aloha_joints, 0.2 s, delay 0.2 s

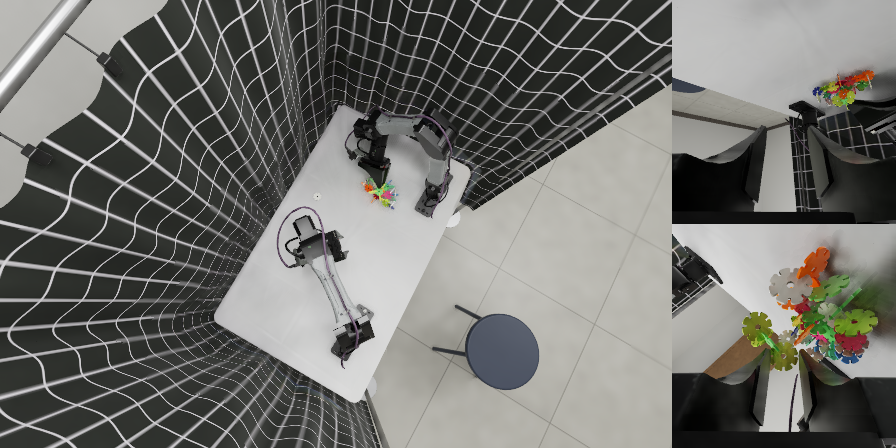R joints -2 105 61 -71 -43 -12, 196 -207 76, -27 69 -67, -12 -71 -69, 30. L joints -33 92 88 -85 18 -83, 187 87 198, -15 -27 -95, 77 -64 6, 44. Camera 118 252 1385, 10 -18 -98, -85 -52 1
[-0.571, 1.608, 1.536, -1.479, 0.315, -1.447, 0.50, -0.039, 1.829, 1.071, -1.239, -0.751, -0.201, 0.34]

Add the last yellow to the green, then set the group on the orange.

[-0.571, 1.608, 1.536, -1.479, 0.315, -1.447, 0.51, -0.037, 1.839, 1.066, -1.221, -0.751, -0.195, 0.00]
